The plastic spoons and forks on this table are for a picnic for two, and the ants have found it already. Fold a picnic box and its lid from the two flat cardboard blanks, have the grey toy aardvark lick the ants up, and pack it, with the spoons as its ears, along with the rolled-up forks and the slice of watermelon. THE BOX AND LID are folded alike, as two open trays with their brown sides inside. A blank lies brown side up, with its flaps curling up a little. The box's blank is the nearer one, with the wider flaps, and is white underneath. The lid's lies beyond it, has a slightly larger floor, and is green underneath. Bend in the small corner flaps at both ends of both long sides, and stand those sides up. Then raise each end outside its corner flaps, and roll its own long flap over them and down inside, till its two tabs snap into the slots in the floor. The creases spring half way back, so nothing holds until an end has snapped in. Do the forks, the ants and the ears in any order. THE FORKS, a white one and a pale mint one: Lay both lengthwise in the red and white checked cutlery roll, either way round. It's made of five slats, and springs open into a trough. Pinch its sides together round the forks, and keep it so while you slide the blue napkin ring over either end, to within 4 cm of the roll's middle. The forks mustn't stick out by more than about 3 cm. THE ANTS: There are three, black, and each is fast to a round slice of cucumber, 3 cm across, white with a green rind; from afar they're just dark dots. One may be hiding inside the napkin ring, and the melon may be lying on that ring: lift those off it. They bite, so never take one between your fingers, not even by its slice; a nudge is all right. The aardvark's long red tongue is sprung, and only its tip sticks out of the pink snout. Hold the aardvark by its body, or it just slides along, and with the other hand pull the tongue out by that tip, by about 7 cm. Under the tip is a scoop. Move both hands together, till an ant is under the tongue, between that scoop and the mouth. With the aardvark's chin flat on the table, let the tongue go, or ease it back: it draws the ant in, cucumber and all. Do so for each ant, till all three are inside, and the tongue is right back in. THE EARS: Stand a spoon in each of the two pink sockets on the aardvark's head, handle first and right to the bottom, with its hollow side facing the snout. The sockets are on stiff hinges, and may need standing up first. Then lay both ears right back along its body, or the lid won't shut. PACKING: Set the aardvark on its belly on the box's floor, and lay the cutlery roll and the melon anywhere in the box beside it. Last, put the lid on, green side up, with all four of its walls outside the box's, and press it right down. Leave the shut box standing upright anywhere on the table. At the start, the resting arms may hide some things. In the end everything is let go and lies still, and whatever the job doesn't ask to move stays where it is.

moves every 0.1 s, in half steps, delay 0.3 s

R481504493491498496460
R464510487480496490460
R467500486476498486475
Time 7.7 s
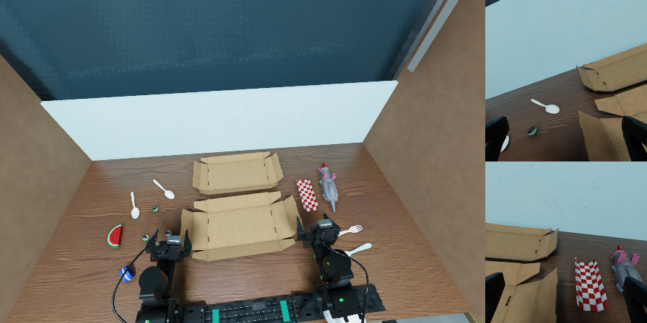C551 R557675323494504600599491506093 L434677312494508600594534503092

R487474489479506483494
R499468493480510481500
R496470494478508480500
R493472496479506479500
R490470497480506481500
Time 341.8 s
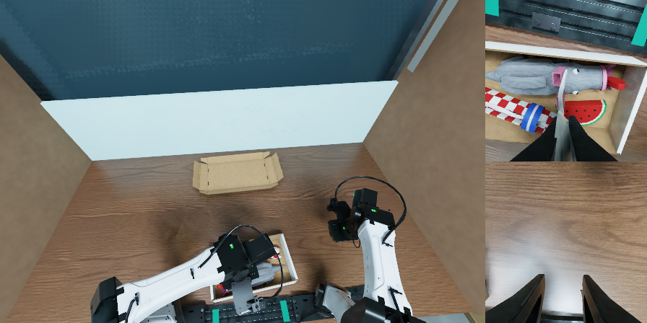C551 R579688311498597523599500511029 L494684275504600500404504471007

L504440504
L505440503
L507456504
L507472504
L505486503
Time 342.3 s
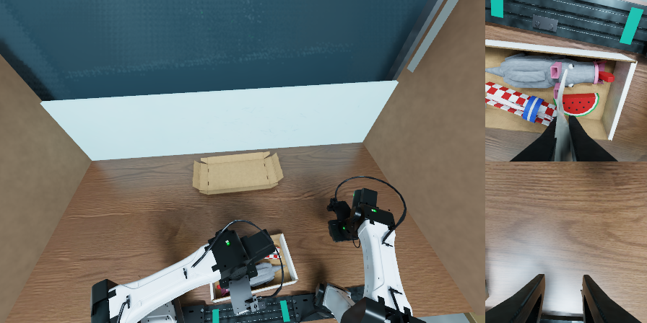C551 R579688311498597523599500511029 L492675275504600500404504471007

L504486502
R473502500502490510500 L504486502498472499494
R449504499503482521500 L504486502496444498494
R428506498505474531500 L505486503495404497494
R414508493502468537500 L505488503493376496494
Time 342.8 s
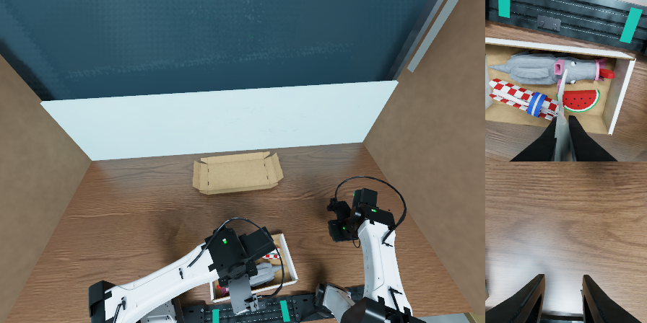C551 R579688311497597524599500511029 L493673275505600501405505470007

R408512488498464539500 L505488503491356496494
R405516484497462543500 L505488503491344496494
R404518482494462544500 L505488503488336496494
R402520478492462543500 L504488502488334496494
R402518476489464544500 L505488503490332497494
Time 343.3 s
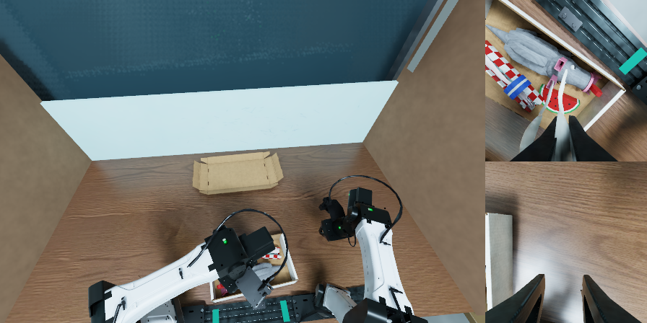C551 R568687313478594525596515525029 L493673275506600501438504422007

R403518474488464543500 L505488503490332497494
R410516473487468540500 L505488503490340497494
R419514473487470536500 L505488503493356496494
R432510475487476531500 L504488504495378497494
R452510476490482524500 L504488504496414498494
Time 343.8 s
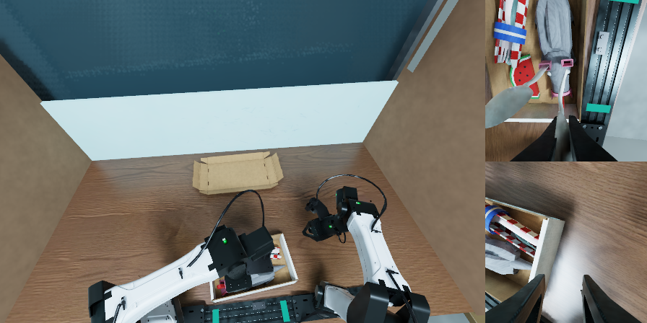C551 R553689313453587515582537543029 L493673275506600501530499405007

R458508477492486521500 L503488504498430499494
R462508477491486518500 L503488504498440499494
R461510474489486517500 L503488504498444499494
R465510476489486517500 L504488504500450500494
R467508477490488515500 L504488504500454500494
